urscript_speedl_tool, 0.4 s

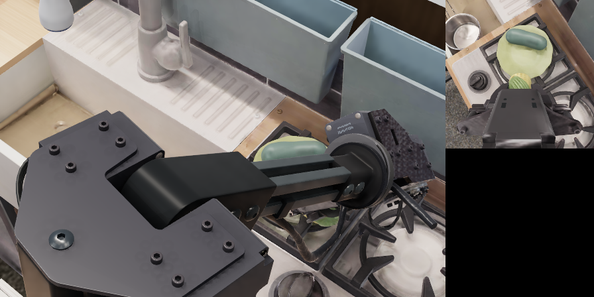R 99 524 346, -21 91 37, 93 7 36, 32. Camera 594, 0 79 62, 100 0 0

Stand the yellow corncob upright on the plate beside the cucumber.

speedl(in_tool([0.097, 0.008, 0.015, -0.12, -1.19, 0.11]), a=5)
rq_move(162)
